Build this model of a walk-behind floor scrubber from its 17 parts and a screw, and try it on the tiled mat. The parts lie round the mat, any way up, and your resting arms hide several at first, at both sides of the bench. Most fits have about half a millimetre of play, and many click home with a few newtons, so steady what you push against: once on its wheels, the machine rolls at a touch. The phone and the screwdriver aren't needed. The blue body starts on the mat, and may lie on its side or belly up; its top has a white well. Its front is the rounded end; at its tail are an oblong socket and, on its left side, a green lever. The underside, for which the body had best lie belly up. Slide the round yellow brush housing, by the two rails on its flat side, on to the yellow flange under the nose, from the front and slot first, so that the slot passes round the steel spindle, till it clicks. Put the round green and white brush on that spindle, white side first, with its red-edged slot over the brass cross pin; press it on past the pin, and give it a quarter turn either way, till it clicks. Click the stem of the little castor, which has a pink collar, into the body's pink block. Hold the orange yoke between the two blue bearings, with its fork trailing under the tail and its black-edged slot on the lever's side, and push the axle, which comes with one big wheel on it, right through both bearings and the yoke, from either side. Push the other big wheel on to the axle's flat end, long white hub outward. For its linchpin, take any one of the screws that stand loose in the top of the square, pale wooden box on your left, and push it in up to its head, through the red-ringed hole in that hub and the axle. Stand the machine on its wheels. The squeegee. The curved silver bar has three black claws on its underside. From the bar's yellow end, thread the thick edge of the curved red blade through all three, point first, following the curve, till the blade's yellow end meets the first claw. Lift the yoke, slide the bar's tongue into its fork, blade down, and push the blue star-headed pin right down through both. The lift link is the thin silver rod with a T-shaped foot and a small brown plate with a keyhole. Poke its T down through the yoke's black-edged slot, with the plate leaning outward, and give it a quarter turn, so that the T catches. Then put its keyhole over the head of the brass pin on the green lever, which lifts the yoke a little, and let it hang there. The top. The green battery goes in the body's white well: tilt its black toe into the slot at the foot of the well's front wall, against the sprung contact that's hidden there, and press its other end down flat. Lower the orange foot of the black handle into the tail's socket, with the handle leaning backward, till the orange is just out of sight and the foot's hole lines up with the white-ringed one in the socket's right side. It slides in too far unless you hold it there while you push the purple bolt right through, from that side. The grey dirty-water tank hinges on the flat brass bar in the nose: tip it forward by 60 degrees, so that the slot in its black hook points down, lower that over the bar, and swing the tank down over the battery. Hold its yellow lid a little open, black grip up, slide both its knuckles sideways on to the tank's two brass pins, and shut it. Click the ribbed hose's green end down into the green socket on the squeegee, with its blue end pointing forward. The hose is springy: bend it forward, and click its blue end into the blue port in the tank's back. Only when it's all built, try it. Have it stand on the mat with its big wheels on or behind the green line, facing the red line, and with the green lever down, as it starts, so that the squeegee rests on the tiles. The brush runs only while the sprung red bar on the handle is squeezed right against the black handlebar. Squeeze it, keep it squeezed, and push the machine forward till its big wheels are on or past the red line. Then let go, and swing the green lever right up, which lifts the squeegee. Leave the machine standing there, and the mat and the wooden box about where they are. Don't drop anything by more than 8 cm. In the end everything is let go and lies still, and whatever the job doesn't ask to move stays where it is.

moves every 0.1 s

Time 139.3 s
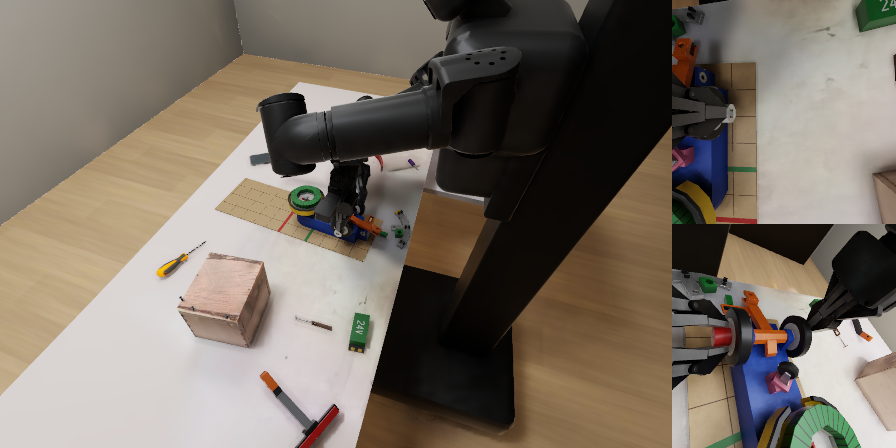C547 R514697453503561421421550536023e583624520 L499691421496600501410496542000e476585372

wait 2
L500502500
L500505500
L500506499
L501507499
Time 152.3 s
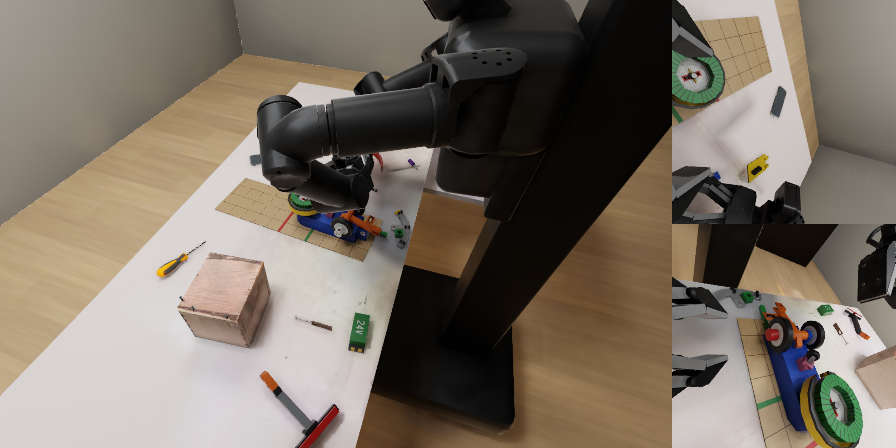C547 R519688479503562421421550536042e590612532 L486661455457551575582487556106e475581362

L498496498489490490500
L498496498490491490500e498486499
L498496498490491489500e498487498
L498496497489491489500
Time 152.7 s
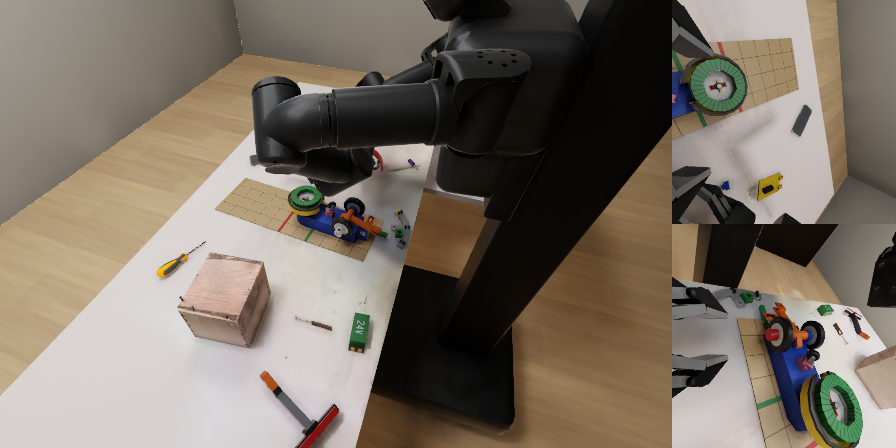C547 R519688479503562421421550536042e590612532 L485662453457570557571486569106e474575363

L501495498489492489500
L503495498490493489500
L504495498491495490500
L503496499493497493500
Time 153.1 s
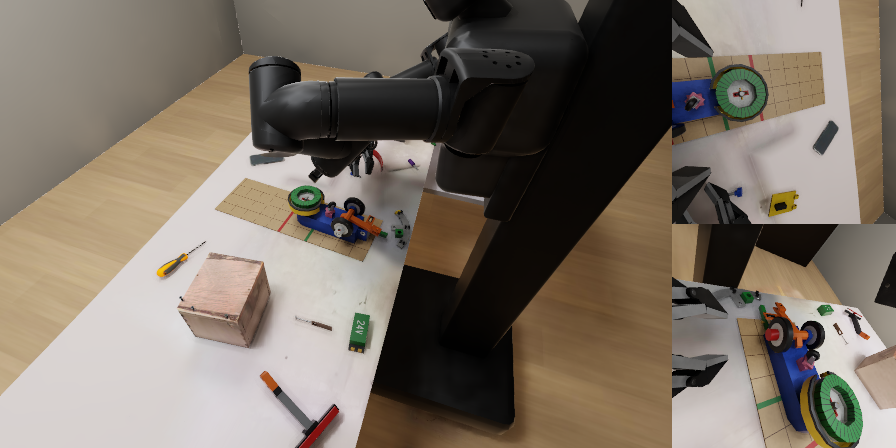C547 R519688479503562421421550536042e590612532 L486662450465584541561487578106e474569364

L503496499493497493500e500497499
L504498497492496491500e500498499
L503498498494496492500
L501498500497498497500
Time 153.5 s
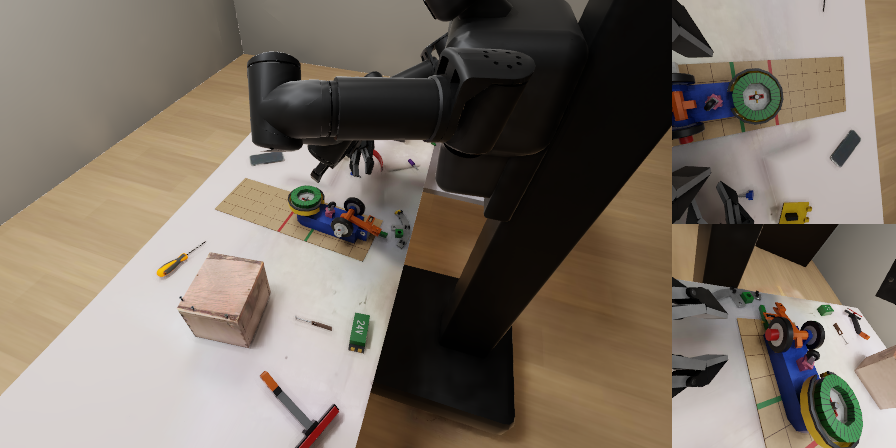C547 R519688479503562421421550536042e590612532 L488661449473591531556489582106e474567364

L499498501
hold
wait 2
L503500497495497494500
L506500494489494488500
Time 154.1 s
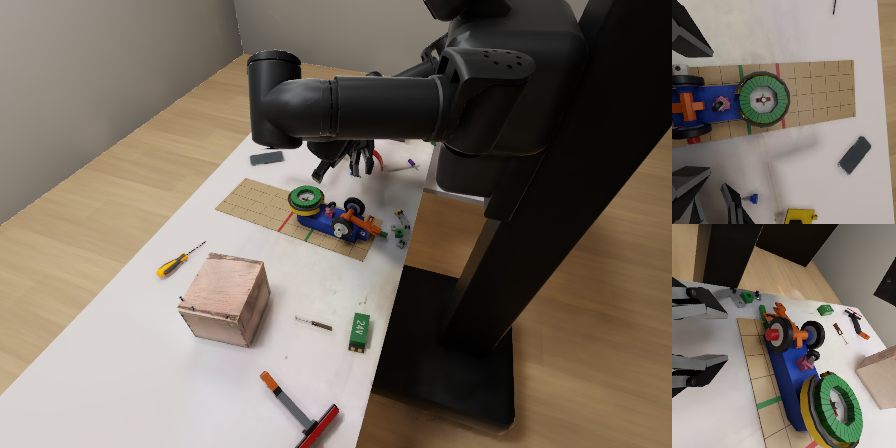C547 R519688479503562421421550536042e590612532 L489662447478595524553491585106e474567365

L504497496488494488500
L504497496488495488500
L504504496489495488500
L504509496489494489500e500521505
